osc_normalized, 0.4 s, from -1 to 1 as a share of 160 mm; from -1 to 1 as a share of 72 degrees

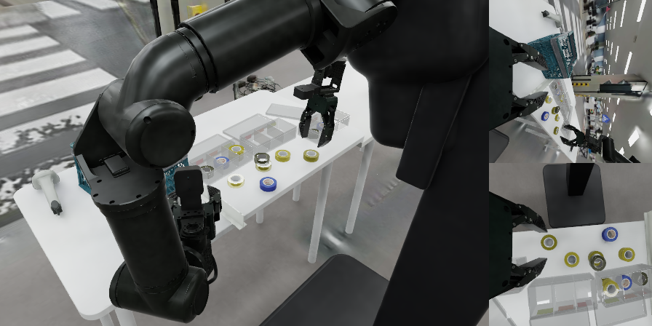R 301 -223 60, 3 17 -98, 99 -13 1, 70. L 253 311 174, 79 -55 -26, -57 -82 1, 61. Camera -291 667 709, 59 -56 -58, -69 -72 0

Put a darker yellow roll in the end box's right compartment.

[-0.011, 0.011, 0.002, 0.002, 0.002, 0.001, -0.47, 0.000, 0.000, 0.000, 0.000, 0.000, 0.000, -0.23]
